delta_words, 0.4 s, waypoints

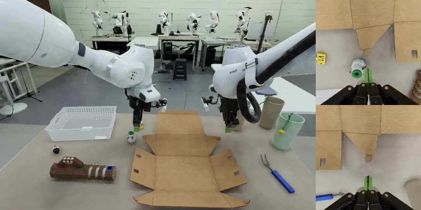R 304 443 611, 8 100 0, 2 0 100, 0. L -84 445 617, -9 100 0, -2 0 -100, 0. Camera 540, 1 47 88, 100 -1 0

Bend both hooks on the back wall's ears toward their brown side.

R left 5 down 41 near 1 tipaway 0 L right 4 down 38 tipaway 0 close 1
